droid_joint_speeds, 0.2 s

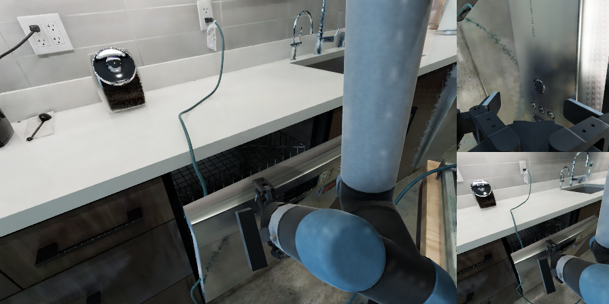R joints -157 -44 142 -218 -131 -41, 404 140 -123, 59 -46 -66, 52 -40 75, 85. Camera 236 441 285, 53 -65 -55, -81 -59 -9

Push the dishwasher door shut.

[-0.16, 0.05, -0.05, -0.24, 0.12, -0.30, 0.00]
